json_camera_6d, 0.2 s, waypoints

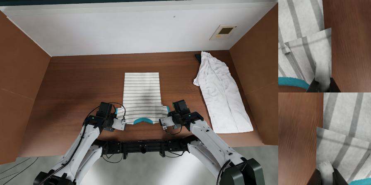R 202 182 743, -21 25 95, -29 -94 18, 12. L -155 193 727, 20 24 95, -19 96 -21, 11. Camera 804, -1 -37 -93
{"right": {"position": [0.202, 0.182, 0.743], "rotation": [-0.935, 0.231, -0.269, -0.285, -0.941, 0.183], "gripper": 0.012}, "left": {"position": [-0.155, 0.193, 0.727], "rotation": [0.961, 0.140, -0.239, -0.191, 0.960, -0.207], "gripper": 0.011}}

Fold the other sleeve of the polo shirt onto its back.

{"right": {"position": [0.203, 0.188, 0.747], "rotation": [-0.929, 0.252, -0.271, -0.312, -0.928, 0.206], "gripper": 0.000}, "left": {"position": [-0.154, 0.201, 0.729], "rotation": [0.957, 0.151, -0.247, -0.206, 0.955, -0.215], "gripper": 0.000}}
